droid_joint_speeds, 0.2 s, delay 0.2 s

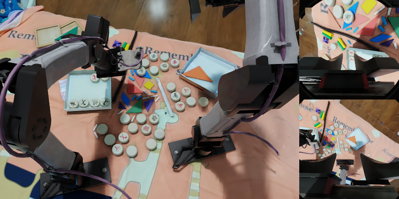R joints -11 86 111 -88 -4 -9, 276 -253 319, 45 -2 -89, -2 -100 1, 87. L joints -26 95 60 -30 13 75, 337 35 80, 28 -38 -88, -92 17 -36, 40. Camera -123 4 716, 43 -11 -90, -24 -97 0

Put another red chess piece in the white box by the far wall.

[0.00, 0.00, 0.00, 0.00, 0.00, 0.00, 0.00, -0.22, 0.39, 0.51, -0.20, 0.09, -0.25, 0.54]
